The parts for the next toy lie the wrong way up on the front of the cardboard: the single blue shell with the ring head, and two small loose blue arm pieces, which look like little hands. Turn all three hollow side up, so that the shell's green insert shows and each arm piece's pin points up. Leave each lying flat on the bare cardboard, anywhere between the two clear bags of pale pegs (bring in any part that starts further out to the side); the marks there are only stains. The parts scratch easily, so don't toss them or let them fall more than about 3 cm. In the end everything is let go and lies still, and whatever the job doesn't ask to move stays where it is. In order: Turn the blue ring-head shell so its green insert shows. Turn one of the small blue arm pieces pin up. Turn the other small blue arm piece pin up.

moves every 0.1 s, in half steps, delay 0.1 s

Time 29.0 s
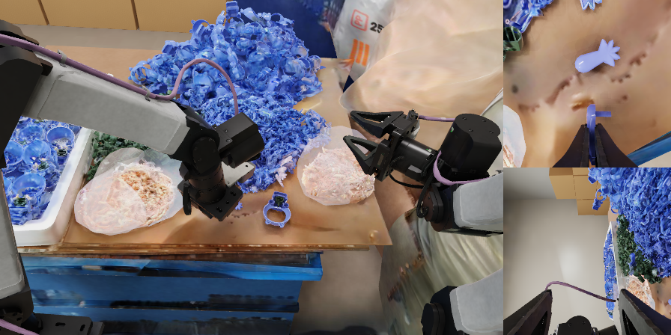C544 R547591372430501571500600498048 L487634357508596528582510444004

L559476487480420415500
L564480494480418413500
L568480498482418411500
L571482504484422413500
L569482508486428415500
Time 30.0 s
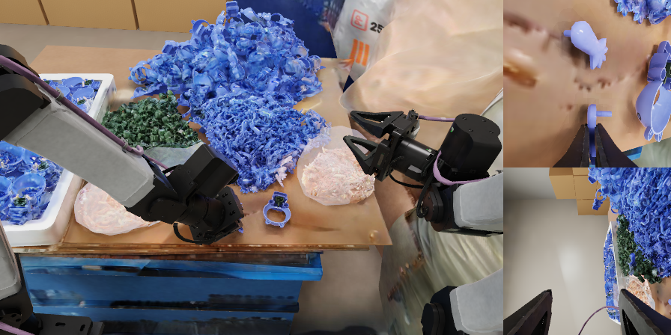C544 R547591372430501571500600498048 L498640353550578538577440522004

L519488510503496486500
L512488505503498490500
L510492503503500494500
L506494501
L506496501
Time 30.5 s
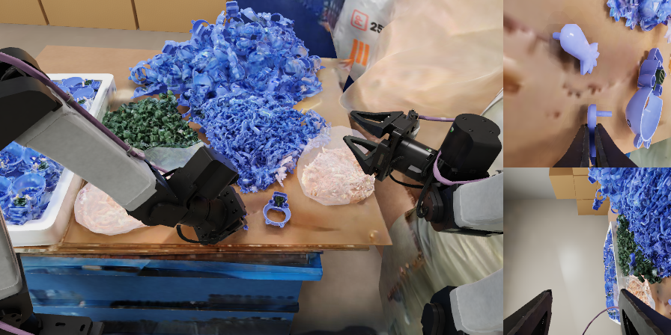C544 R547591372430501571500600498048 L500640355553575540573436524004

L504498500
L504498500
L504498500
L504498500
L504498500
L504498500
hold
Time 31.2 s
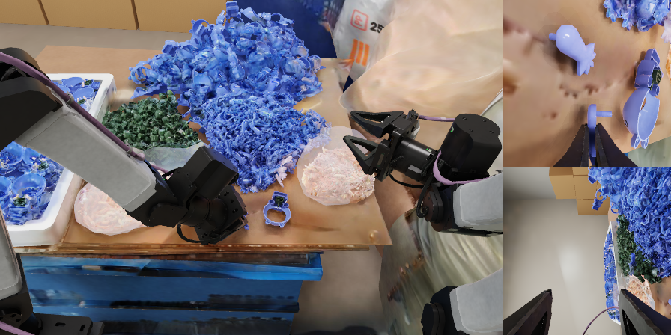C544 R547591372430501571500600498048 L501640355554574540572435524004

hold
hold
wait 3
L500504500
L500506500
L500506500498500500514
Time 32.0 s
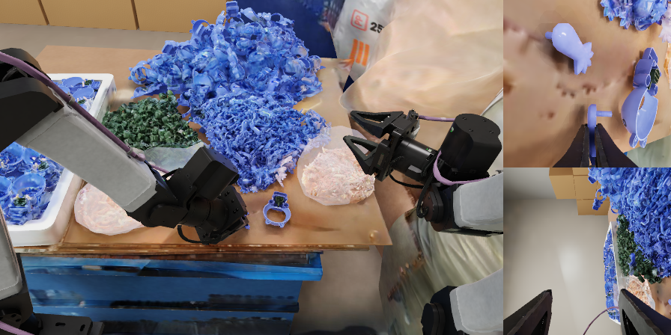C544 R547591372430501571500600498048 L501640355554574540572434523004

L500502500500500500510
L500500500500500500505
hold
hold
hold
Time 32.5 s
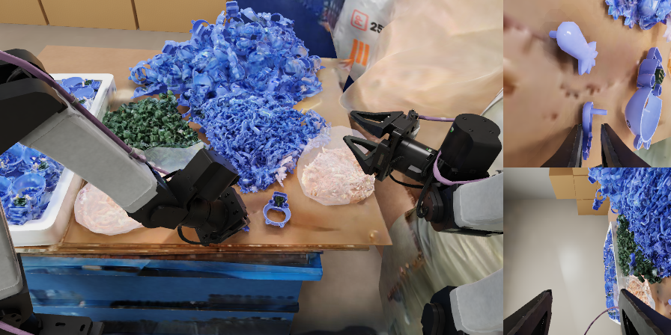C544 R547591372430501571500600498048 L501640355554574540572435524013

hold
L496496498
L492496497498500502500
L484488495495500514500
L479478494492500525500
L475464492486508545500
L477452494485516560500
L477446492496562563507
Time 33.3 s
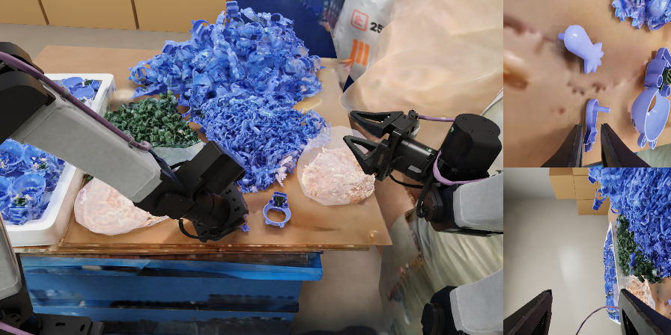C544 R547591372430501571500600498048 L500638355545581537579445526013

L465456485504604564507
L450478478504630564510
L450480482503640560506
L463476489503646554509
L469478491503648550507
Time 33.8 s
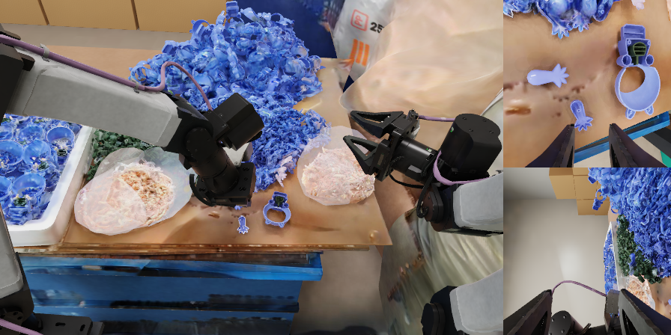C544 R547591372430501571500600498048 L499628358532592520592474470026

L468480497501648550510
L462482501500648548506
L458486506498646548508
L455490508498646548505
L453498514498644548500
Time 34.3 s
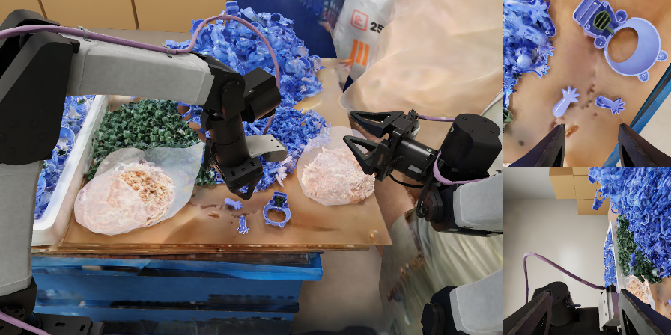C544 R547591372430501571500600498048 L499624362516599504540498408039

L451506518500640548500
L450520521498616542500
L450530523497594536500
L459530518494560525500
L469524513493536515500
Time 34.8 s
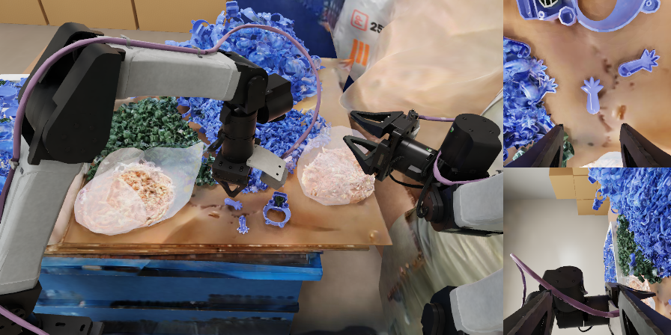C544 R547591372430501571500600498048 L495629368495600504469503405041

L478508506495518507500
L484500501494510505500
L486498497494504503500
L486498495492502503500
L486498495492500503500
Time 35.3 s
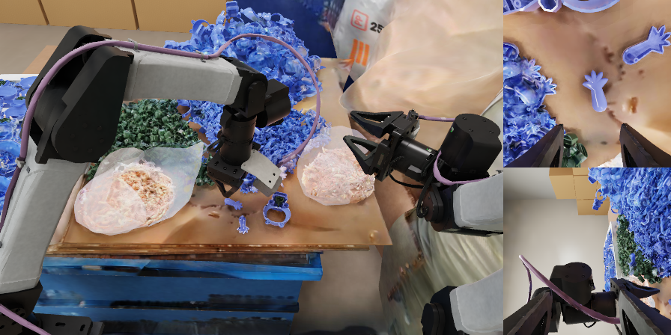C544 R547591372430501571500600498048 L494631370492600506458502409041

L486498495492500503500
L486498495492498503500
L486498495492498503500
L486498495492498503500
L486498495492498503500
L486498495492498503500
L486498495492498503500
L486498495494500505500
L491498493494500503500
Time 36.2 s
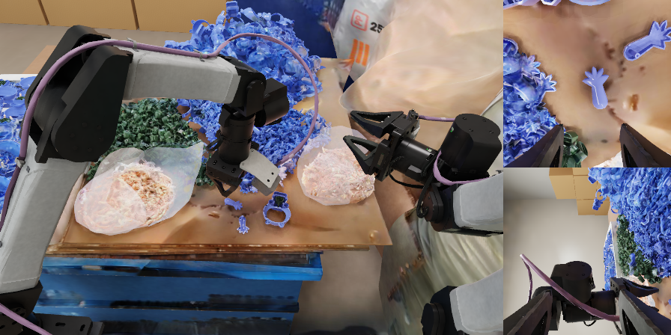C544 R547591372430501571500600498048 L492631370491599505458501409041

L497498492
L499498494
L499498494
L501498494
L501498494
L501498494
L501498494
L501498494
L502498496
L502498496
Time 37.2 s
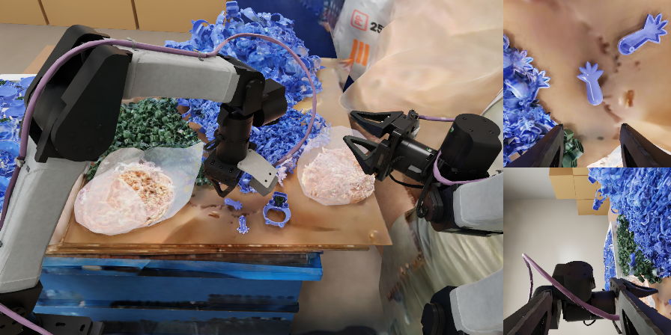C544 R547591372430501571500600498048 L491631370490599504458499409041

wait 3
L502506498
L502514498
L502532496
L502552496
L502560496
L504560498
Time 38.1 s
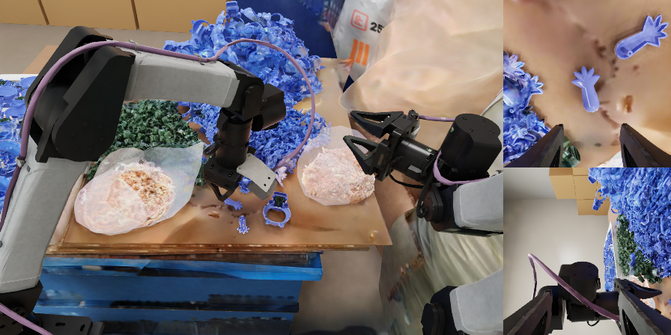C544 R547591372430501571500600498048 L491634369489599502458498409041

L506544501
L508530503
L508518503
L506514499
L502512498
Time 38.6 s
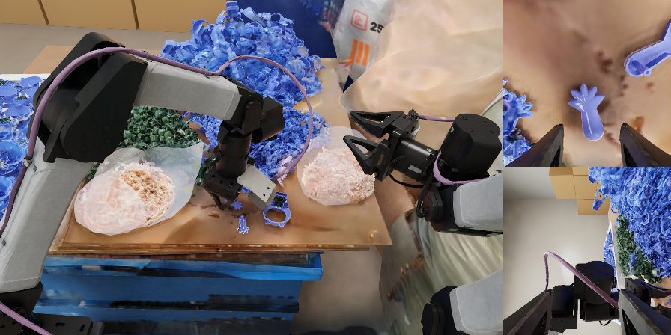C544 R547591372430501571500600498048 L491640369490599503458498409041

L500512496
L500512496
L500510496
L500510496
L500510496
L500510496
L500510496
L500508496
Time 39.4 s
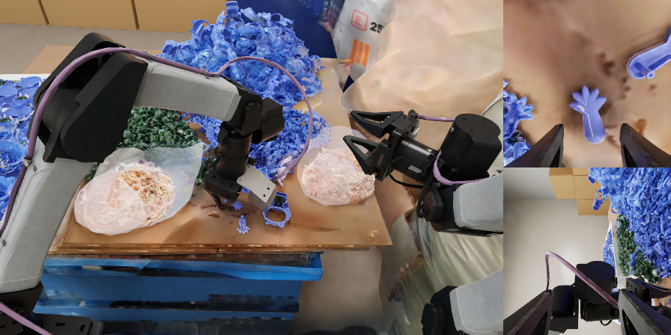C544 R547591372430501571500600498048 L491641369490599503458498409041

L500506498
L502502500
hold
hold
L500500500500498500494
L500500500500498500494
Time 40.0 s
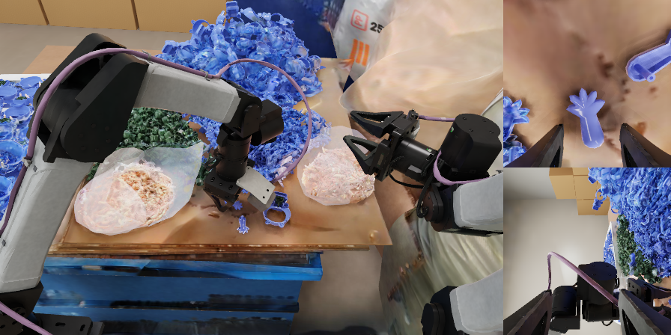C544 R547591372430501571500600498048 L491641369490599503458498409040

L500500500500498500488
L500500500500500500488
L500500500500500500488
L500500500500500500488
L500500500500500500488
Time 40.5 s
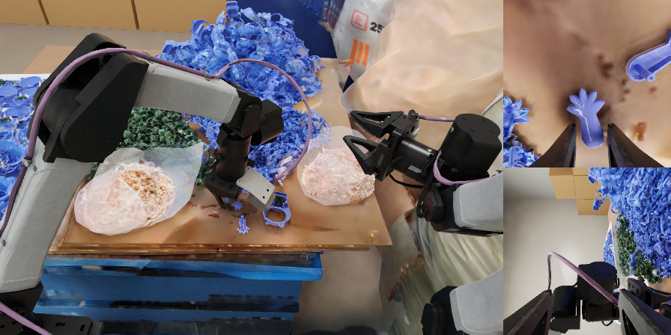C544 R547591372430501571500600498048 L491641369490599503458498409020

L500502500500500500490
L500500500500498500491
L500500500500498500494
L500500500500500500494
L500486500500500500504
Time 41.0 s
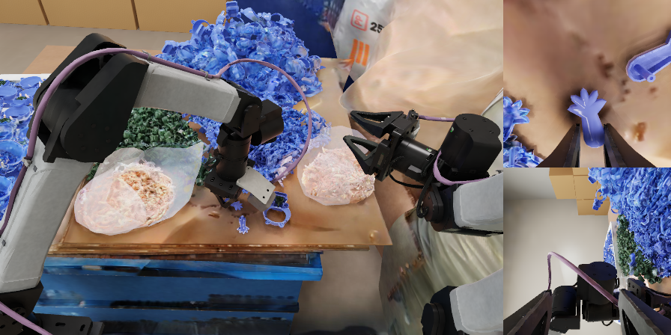C544 R547591372430501571500600498048 L491641369490599503458498409016

L500472500
L502430500500498500500
L504390500502496498500
L506374499503466472500
L501376492503436445500
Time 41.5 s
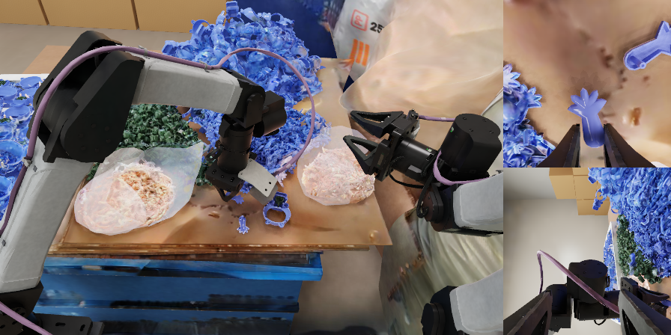C544 R547591372430501571500600498048 L492635369491600502460499409016

L501388486497412426500
L512402501494398414500
R490500497 L531418511484396407500
R481500492500498500500 L541426514475398402500
R458498484498486498500 L548420516465402399500
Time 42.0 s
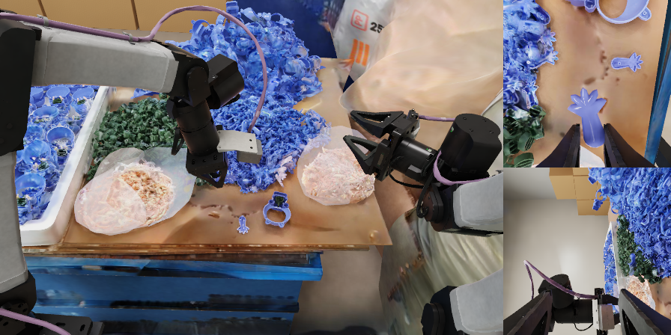C544 R546591372430501571500600498048 L488622365528596502513498401016

R440502475496472498500 L548408516458406395500
R423508475493456495500 L550398518450416392500
R413508476493444493500 L550392516444422391500
R408510478491434493500 L548388516434432392500
R405518474489430491500 L543382514430442390500
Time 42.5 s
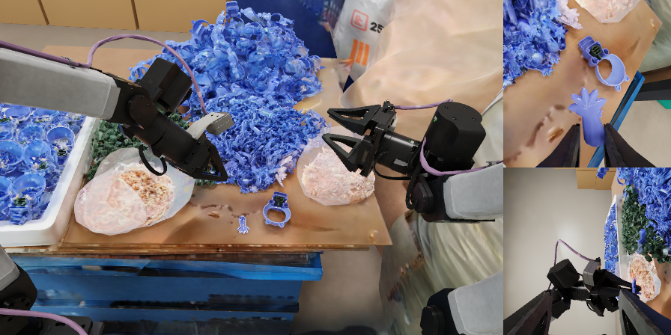C544 R534588369416501555502600501048 L490616364571570505555449433016

R401524473487430491500 L539374514426454390500
R397526473487434491500 L535368511426464390500
R404528479488452495500 L533360505437476399500
R414528486488470497500 L530362499445484409500
R439526490490486497500 L522378494461492429500
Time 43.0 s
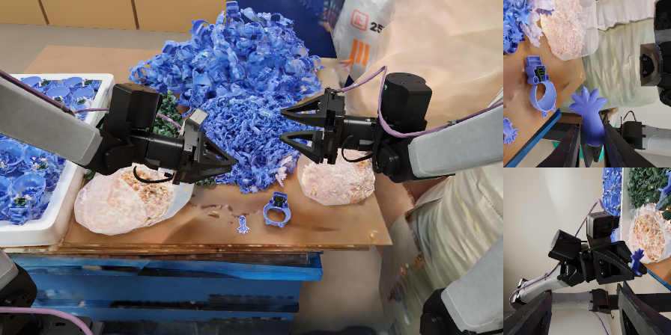C544 R514589367402506520506600500048 L495607363596528509529405489016

R458518500492494499500 L517386488479496446500
R481510508 L511400491497500462500
R491510511 L509424491506502475500
R495510509 L504444496510500483500
R495508509 L504454496513500487500
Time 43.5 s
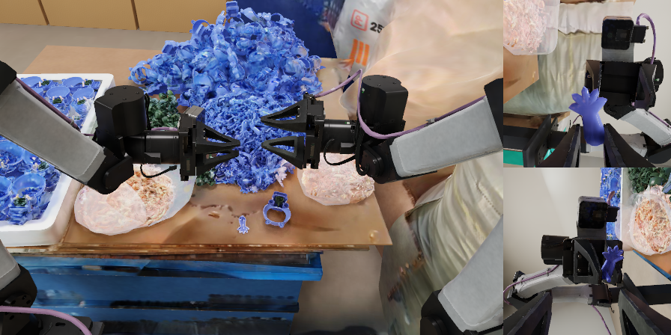C544 R508591365401507514507600498048 L497597363599507510506401508016

R495508507 L504458496515500489500
R495508507 L502462496515500491500
R494508505 L502464496515500491500
R494508505 L502464496513500491500
R494508505 L502464496513500491500
R494508505 L502466496515500491500
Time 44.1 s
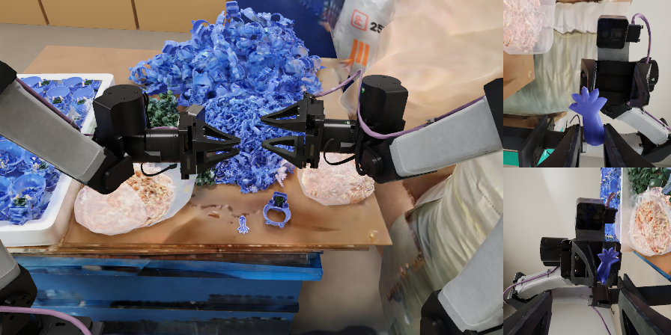C544 R508591366401507515507600498048 L497596363599506510505401509016

R494508505 L502466496515500491500
R496508504 L502466496515500491500
R498504502 L502468496513500493500
L502468496513500493500
L502468496513500493500
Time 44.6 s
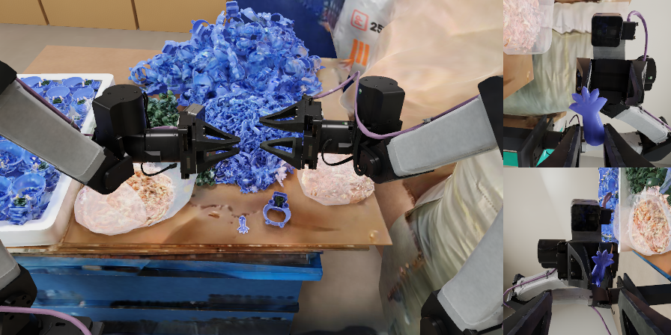C544 R507592366401508515507600496048 L497596363599505510504400509016

L502468496513500493500
L502468496513500493500
L502468496513500493500
L502470496513500493500
L500472498511500493500
L500480500510500495500
L500488500506500497500
L500490500
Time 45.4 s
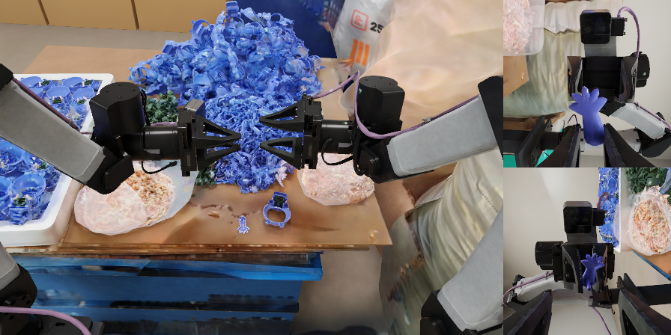C544 R507592366401508515507600496048 L498593362599503510502400505016

L500490500
L500490500
L500490500
L500490500
L500492500
L500494500
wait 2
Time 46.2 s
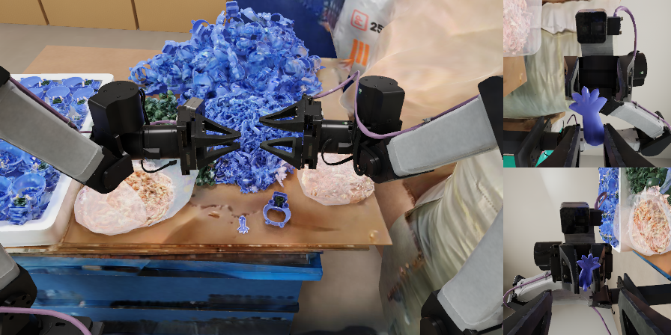C544 R507592366401508515507600496048 L498592362599502510502400503016

hold
R494502503
R487502507
R469504511
R457508516
R453510516
R459508516
R473506514
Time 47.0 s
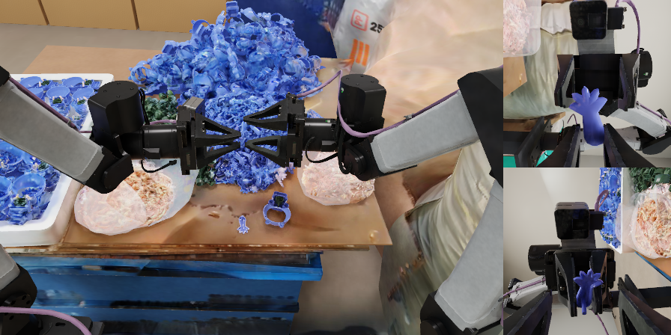C544 R500593367401508512507600496048 L498592362599502510502400503016

R483504512
R493502509
R497504506
R499504506
R500504504
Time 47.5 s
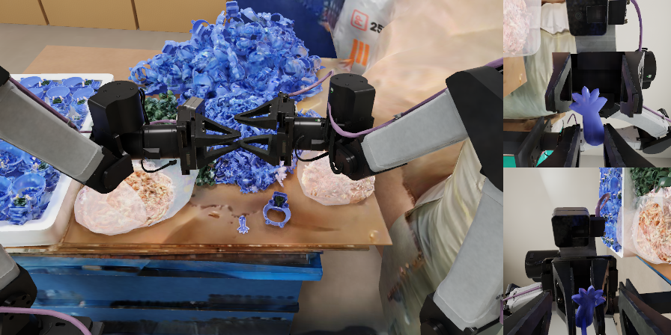C544 R497593369401508514507600496048 L498592362599502510501400503016

R500504504
R500504502
R500504502
R500504502
R500504502
R500504502
R500504502
R500504502
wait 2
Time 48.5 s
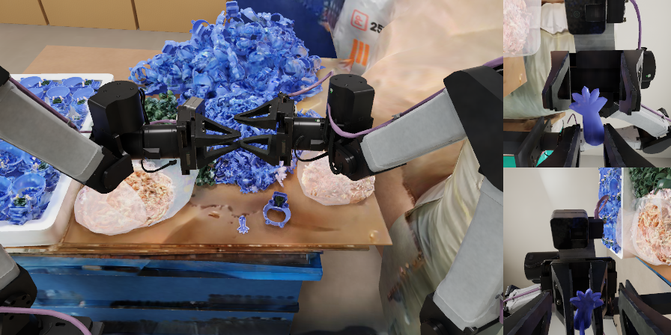C544 R496593369401508514507600496048 L498592362599502510501400503016

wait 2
R500500500500500500494
R500500500500500500494
R500500500500500500488
R500500500500500500488
R500500500500500500488
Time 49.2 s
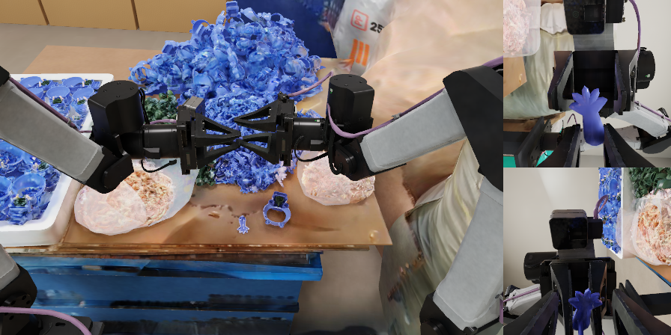C544 R496593369401508514507600496036 L498592362599502510501400503016

R500500500500500500488
R500500500500500500488
R500500500500500500488
R500500500500500500488
R500500500500500500494
